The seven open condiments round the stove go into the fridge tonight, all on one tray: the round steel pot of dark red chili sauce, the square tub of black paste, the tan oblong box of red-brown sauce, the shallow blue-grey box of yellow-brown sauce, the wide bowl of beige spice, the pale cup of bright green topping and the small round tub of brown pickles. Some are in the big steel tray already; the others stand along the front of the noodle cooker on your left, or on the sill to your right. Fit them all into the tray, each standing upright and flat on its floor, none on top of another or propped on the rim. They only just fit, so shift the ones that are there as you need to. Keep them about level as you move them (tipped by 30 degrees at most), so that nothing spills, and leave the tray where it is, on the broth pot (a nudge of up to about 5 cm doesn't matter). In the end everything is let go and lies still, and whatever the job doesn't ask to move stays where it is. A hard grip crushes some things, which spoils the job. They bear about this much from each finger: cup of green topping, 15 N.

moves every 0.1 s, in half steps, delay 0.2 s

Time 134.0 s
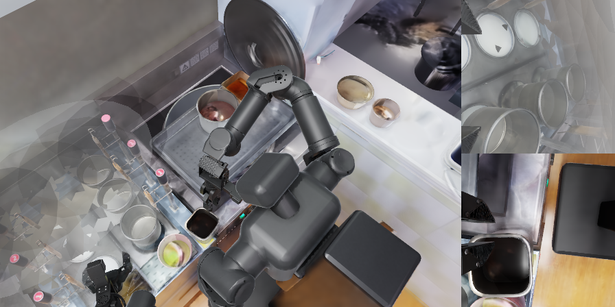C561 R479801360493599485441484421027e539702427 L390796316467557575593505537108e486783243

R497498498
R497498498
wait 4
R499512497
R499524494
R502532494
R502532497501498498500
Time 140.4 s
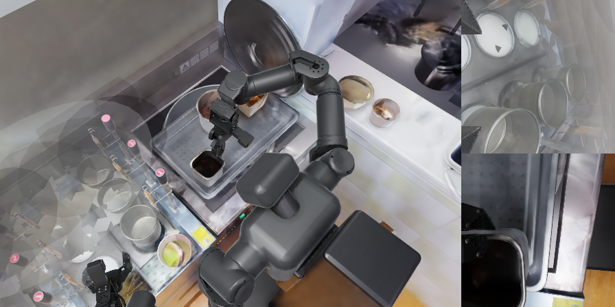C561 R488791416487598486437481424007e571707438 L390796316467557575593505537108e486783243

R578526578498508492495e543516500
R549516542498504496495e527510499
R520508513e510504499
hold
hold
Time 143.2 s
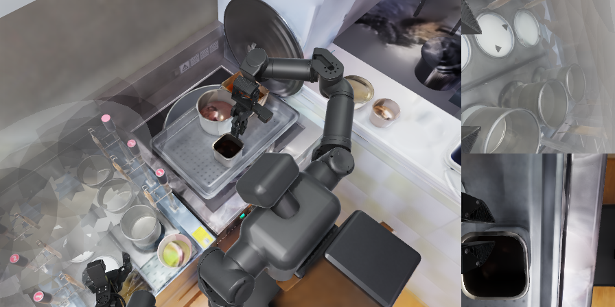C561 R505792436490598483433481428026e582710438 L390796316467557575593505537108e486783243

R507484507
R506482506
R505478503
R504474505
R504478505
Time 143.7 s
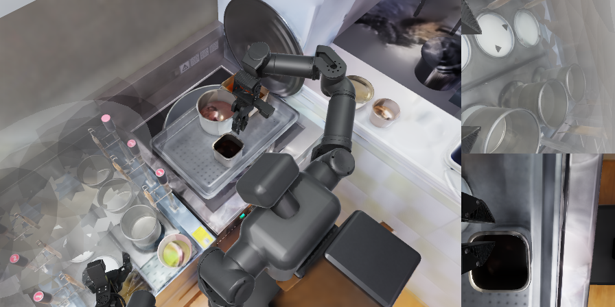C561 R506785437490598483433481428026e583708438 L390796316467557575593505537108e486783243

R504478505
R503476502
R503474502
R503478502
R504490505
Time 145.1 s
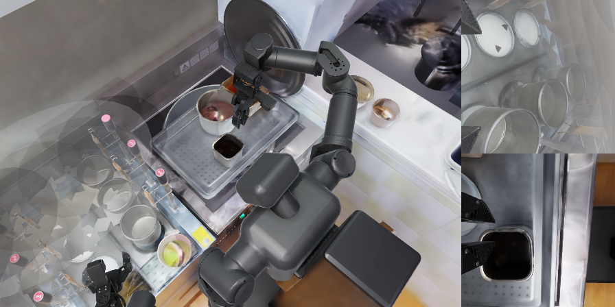C561 R506777438490598484433482428026e583704437 L390796316467557575593505537108e486783243

R500476500
R498468499
R499470502
R499470502
R500474500
R498474499
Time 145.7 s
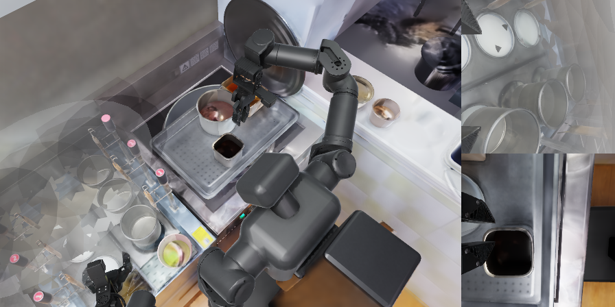C561 R506770438491598484433482428026e583701436 L390796316467557575593505537108e486783243

R498472499
R499468502
R499468502
R499468502
R498474499
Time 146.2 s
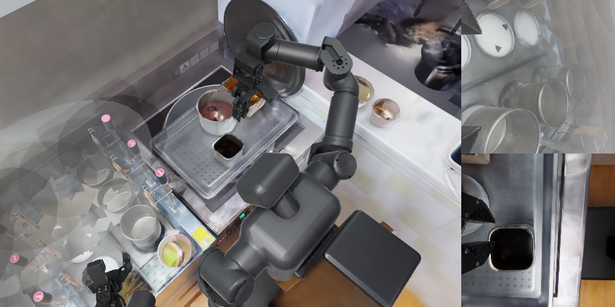C561 R506763438491598484433482428026e583698436 L390796316467557575593505537108e486783243

R498474499
R500472500
R499470502
R499470502
R498468499
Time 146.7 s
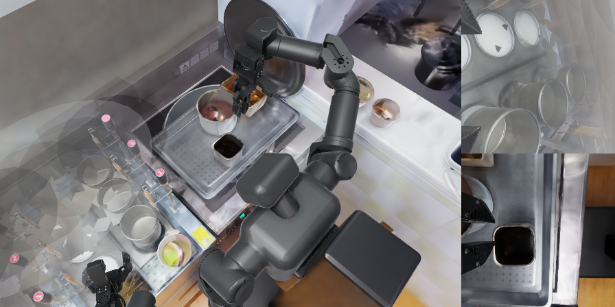C561 R506757438491598484433482428026e583695435 L390796316467557575593505537108e486783243

R498474499
R500474500
R500472500
R497468501
R499470502
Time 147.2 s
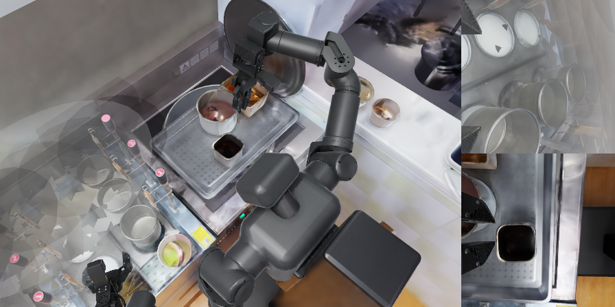C561 R506750438491598484433482428026e582692434 L390796316467557575593505537108e486783243

R500470500
R500474500e496472488
R498486499e497478491
R501494503
hold
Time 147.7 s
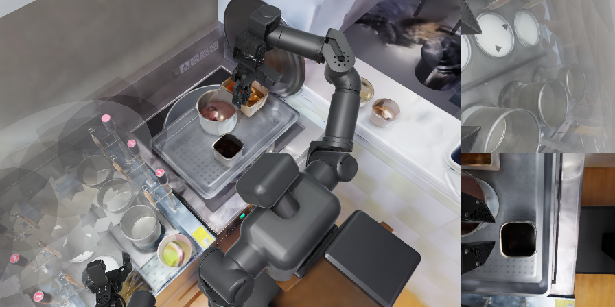C561 R506743438491598484433482428026e581689432 L390796316467557575593505537108e486783243

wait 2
R500500500e503500499
R502508504501502498500e501496498
R506520509502506497500e502494497
R512532515504508493500e503490495
R517542521506508492500e502488494
R523550527506510492500e501484491
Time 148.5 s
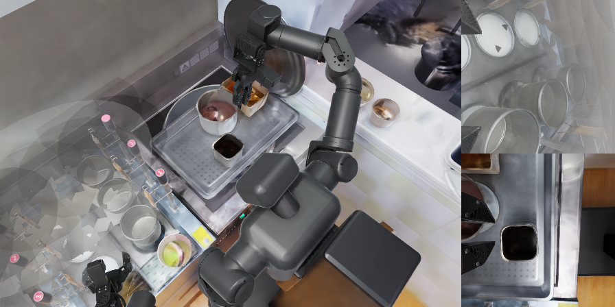C561 R507747440492599486430485430026e581686431 L390796316467557575593505537108e486783243

R533554537507512490500e504480491
R544556546511514488500e505478489
R555558554512516489500e507476486
R569558558512516489500e510474485
R584552565512516489500e511474483
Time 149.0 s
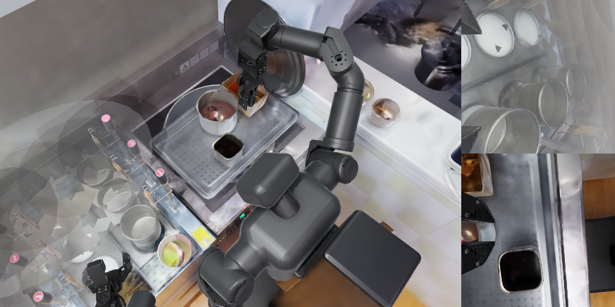C561 R516761450499600494422495438026e582682429 L390796316467557575593505537108e486783243

R596546569512514489500e512474482
R611540572512514489500e513474480
R622532569512516489500e517472478
R633520567512516489500e518472476
R642510561512514489500e521472476
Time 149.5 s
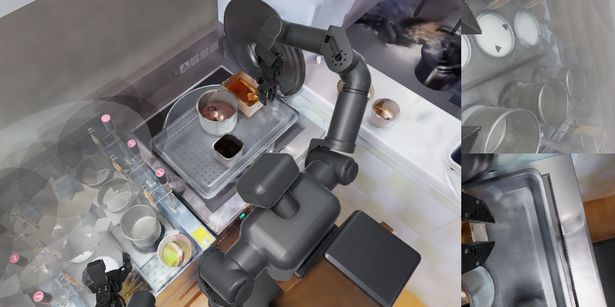C561 R541773467508600504415509449026e585676424 L390796316467557575593505537108e486783243

R647500550509512489500e522474474
R648494538506512492500e523476472
R647486528506512492500e523476472
R643482516504512493500e524478471
R632478504502510494500e523480472
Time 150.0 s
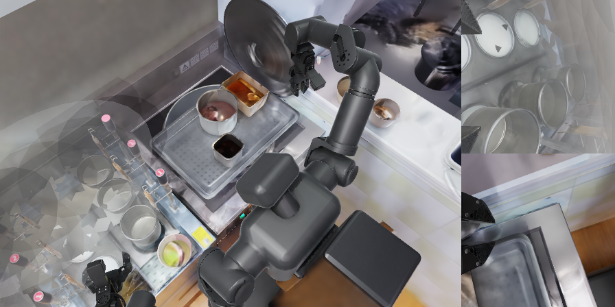C561 R578774480517598510411519459026e590669418 L390796316467557575593505537108e486783243

R622478497502510494500e521482476
R607478492501510496500e518484476
R592480485499508497500e516488479
R573484484498506499500e514490483
R552488487e511494488
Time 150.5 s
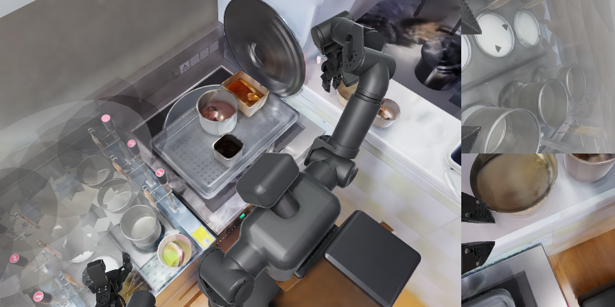C561 R607768479521597509409523466026e595665412 L390796316467557575593505537108e486783243

R531492494499502497500e506498494
R511498498e501500498
hold
hold
hold
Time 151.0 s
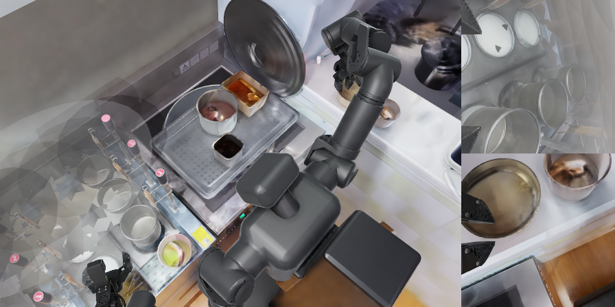C561 R614767477522597508408524468026e597664410 L390796316467557575593505537108e486783243

hold
R499510504
R499522512
R498526511
R500526507
R502526504
R503528502
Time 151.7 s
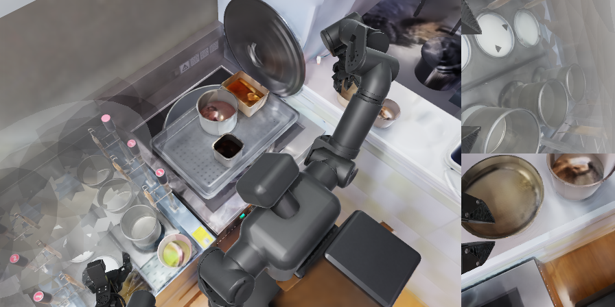C561 R615771479523597508409524468026e597666412 L390796316467557575593505537108e486783243

R504526498
R502518497
R504516498
R503518499
R504516498
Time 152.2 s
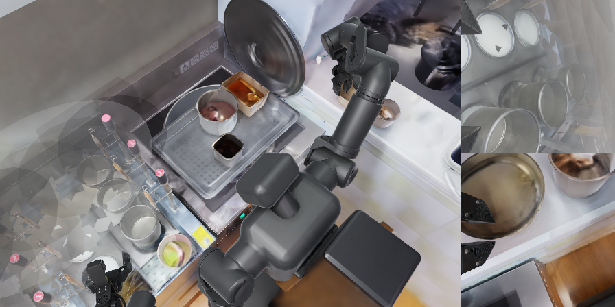C561 R615776480522597509409524468026e598668414 L390796316467557575593505537108e486783243

R501510498499500502475
R501508498499500502475
R501506498500500500483
R499504497
R499504497
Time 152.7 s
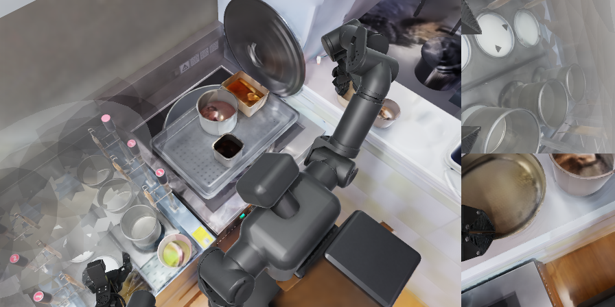C561 R616778480522597508408524468003e599669415 L390796316467557575593505537108e486783243

hold
R499492497
R499480497
R500474500
R504468508
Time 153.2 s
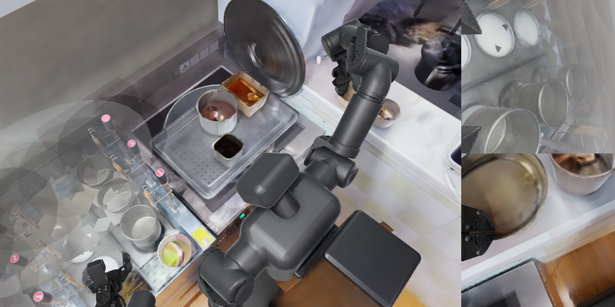C561 R615777478521597507408522468003e598669414 L390796316467557575593505537108e486783243

R503464507
R503468507
R502480508
R500490507
R501492506
